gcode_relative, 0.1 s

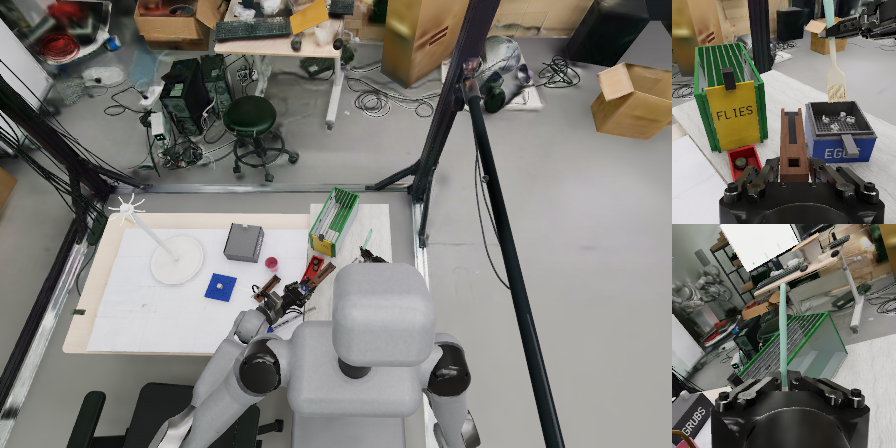R 416 -42 199, 83 47 -30, 30 -82 -48, 6. L 312 130 119, 63 -58 -52, -68 -73 0, 30. Camera -105 30 1365, 47 1 -88, 1 -100 -1

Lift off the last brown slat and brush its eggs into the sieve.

T1 G91 G1 X6.2 Y-0.1 Z-6.3 A1.7 B3.6 C-1.5 S0.0
T2 G91 G1 X8.2 Y8.5 Z-0.6 A-0.5 B0.0 C2.2 S18.4
